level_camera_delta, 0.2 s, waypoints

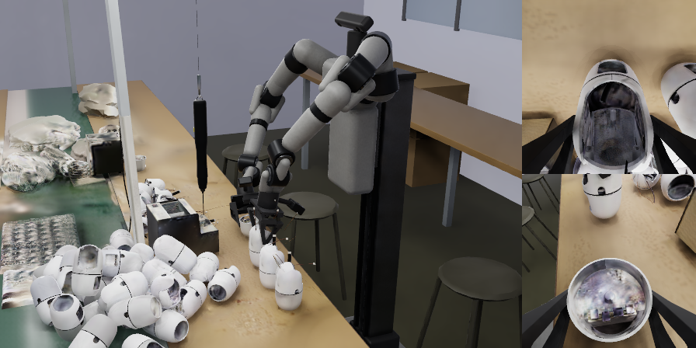R -32 809 1780, 15 45 -88, -99 11 -11, 69. L 1 760 1578, -17 98 -6, 35 0 -94, 67. Camera 857, 0 34 94, 100 0 0

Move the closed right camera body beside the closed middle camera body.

R499504501500499500489 L495502497498500502489
